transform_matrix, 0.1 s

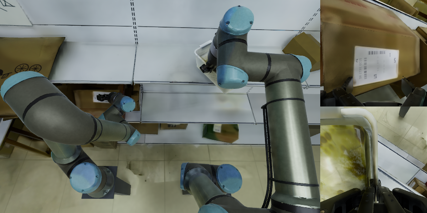R 411 -222 645, 33 -10 -94, -49 83 -26, 5. L 505 332 284, 56 59 -58, -43 81 41, 88. Camera -80 9 1193, 48 -2 -87, 0 -100 2
right matrix: -0.810 -0.487 0.326 0.411 -0.542 0.835 -0.099 -0.222 -0.223 -0.257 -0.940 0.645; gripper: 0.005
left matrix: -0.707 -0.428 0.562 0.505 -0.017 0.806 0.592 0.332 -0.707 0.409 -0.577 0.284; gripper: 0.088

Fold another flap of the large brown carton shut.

right matrix: -0.666 -0.672 0.323 0.449 -0.704 0.710 0.026 -0.154 -0.247 -0.210 -0.946 0.644; gripper: 0.000
left matrix: -0.707 -0.388 0.591 0.534 -0.019 0.846 0.533 0.335 -0.707 0.365 -0.606 0.251
